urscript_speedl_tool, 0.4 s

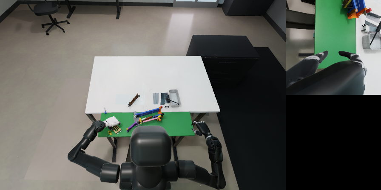R 397 1078 420, -44 82 36, -2 -41 91, 23, tips 2 91 166, 2 134 185, -10 96 122, -27 101 119, -48 106 117. L -228 1197 465, 6 100 -5, 76 -1 66, 59, tips -5 89 166, -4 163 173, 7 110 114, 24 113 115, 42 111 114. Camera 1249, 1 83 56, 100 -1 0

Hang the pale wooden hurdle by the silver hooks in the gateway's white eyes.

speedl(in_tool([0.000, 0.000, 0.000, 0.00, 0.00, 0.00]), a=5) # right
rq_move(180) # right
set_thumb([0.000, 0.000, 0.000]) # right
set_index([0.000, 0.000, 0.000]) # right
set_middle([0.000, 0.000, 0.000]) # right
set_ring([0.000, 0.000, 0.000]) # right
set_little([0.000, 0.000, 0.000]) # right
speedl(in_tool([0.013, -0.003, 0.033, 0.02, 0.11, 0.03]), a=5) # left
rq_move(82) # left
set_thumb([0.000, 0.000, 0.000]) # left
set_index([0.000, 0.000, 0.000]) # left
set_middle([0.000, 0.000, 0.000]) # left
set_ring([0.000, 0.000, 0.000]) # left
set_little([0.000, 0.000, 0.000]) # left
